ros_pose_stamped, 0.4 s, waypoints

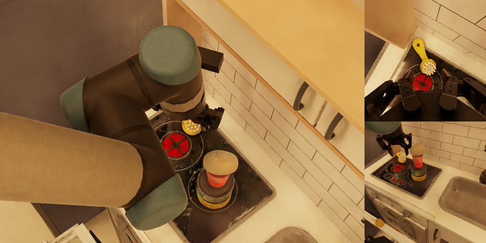R 440 86 59, 22 13 -97, 53 -85 1, 56. Camera 156 -264 814, 31 40 -86, 79 -61 0
pose: {position: {x: 0.4403, y: 0.0863, z: 0.0588}, orientation: {x: -0.953, y: -0.274, z: -0.125, w: 0.033}}
gripper: {position: 0.0556}

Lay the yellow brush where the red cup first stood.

pose: {position: {x: 0.4178, y: 0.0823, z: 0.0857}, orientation: {x: -0.953, y: -0.273, z: -0.126, w: 0.033}}
gripper: {position: 0.0848}
